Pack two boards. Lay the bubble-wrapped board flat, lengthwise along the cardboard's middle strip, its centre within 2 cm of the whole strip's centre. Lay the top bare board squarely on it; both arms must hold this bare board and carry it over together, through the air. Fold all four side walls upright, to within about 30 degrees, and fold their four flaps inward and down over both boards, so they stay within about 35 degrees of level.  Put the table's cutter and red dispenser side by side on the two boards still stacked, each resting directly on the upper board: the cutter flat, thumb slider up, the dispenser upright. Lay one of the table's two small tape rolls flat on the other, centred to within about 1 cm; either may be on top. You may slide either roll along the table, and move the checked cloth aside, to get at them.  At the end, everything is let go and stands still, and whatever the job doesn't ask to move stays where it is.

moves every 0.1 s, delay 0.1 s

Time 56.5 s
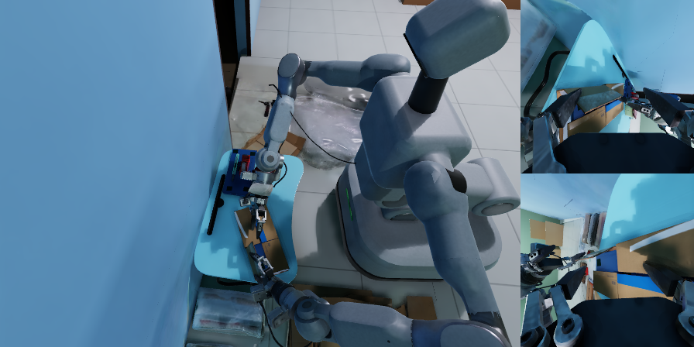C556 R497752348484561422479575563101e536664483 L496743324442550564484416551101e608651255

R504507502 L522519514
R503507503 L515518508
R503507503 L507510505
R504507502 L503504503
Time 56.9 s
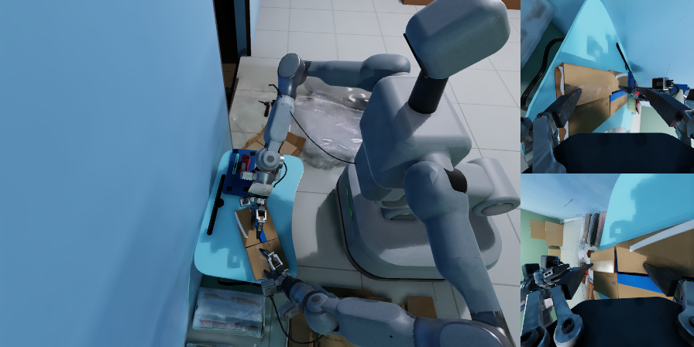C556 R497752348484561422479575563101e536664483 L503750327443551565483416551101e609650255

R504507502
R503507503
R503507503
R504507502
R504507502
R503507503
R501495507 L500495497
R499484511 L501490495
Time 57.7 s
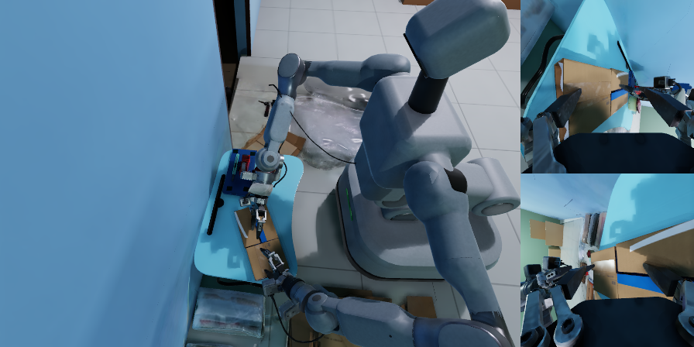C556 R498752349485561422479575563101e537663485 L503750327443550565483416551101e609649255

R507475524498500499500 L506483493500499501500
R516470532495499499500 L510479494500497502500
R527473543495499498500e533493552 L520480495500495503500
R533472546494498498500e542495555 L528482497499493504500
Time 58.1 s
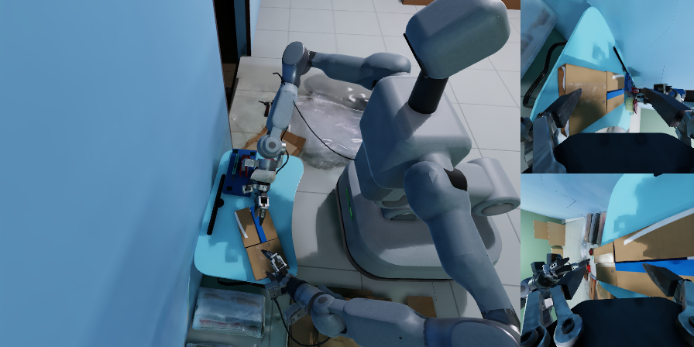C556 R503743363486559420480577560101e545658498 L506742323438548562484415550101e612640255

R536471547493498497500 L531484498499493504500
R536470546493499497500 L530483501500494503500
R531473542494499498500 L526486500500494502500
R528477537495498498500 L522488501500495502500
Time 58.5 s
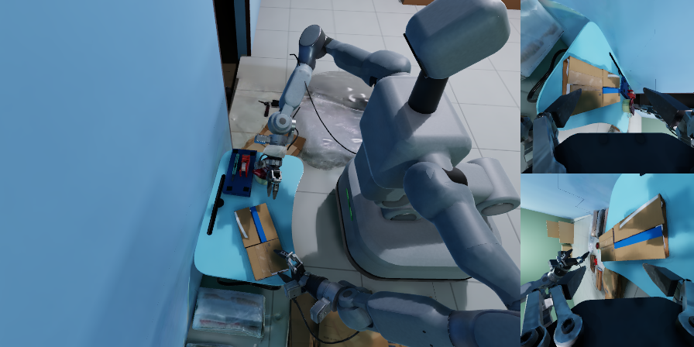C556 R516732383489552415483583553101e562654517 L516735321429545554484415550101e615627256

R518484523497499499500 L517492501500496501500
R509490513e520498511 L512494501500497501500
R506493506e511500506 L508496501
R503495505 L506498500
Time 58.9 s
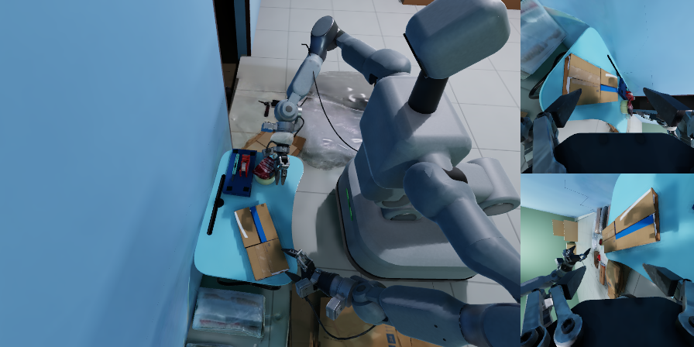C556 R522728391491550414484585551101e573652524 L520732321425543551484415550101e616621257

R502497502 L503499499
R500497500
R500498499
R499498499
